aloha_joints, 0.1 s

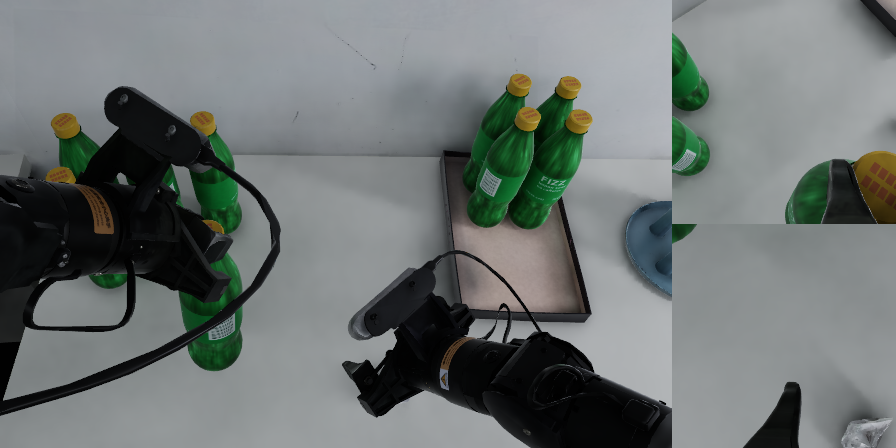R joints 42 70 -34 -3 20 3, 232 -93 146, 47 40 -79, 66 -75 1, 76. L joints -39 74 -79 0 61 0, 261 73 319, 46 -41 -79, -65 -76 1, 27. Camera 2 -8 721, 56 -6 -83, -4 -100 5
[-0.687, 1.293, -1.386, -0.003, 1.069, -0.003, 0.26, 0.742, 1.229, -0.598, -0.048, 0.342, 0.051, 0.74]

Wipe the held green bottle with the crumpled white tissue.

[-0.671, 1.251, -1.440, 0.004, 1.065, -0.012, 0.00, 0.669, 1.380, -0.570, 0.003, 0.500, 0.000, 0.74]
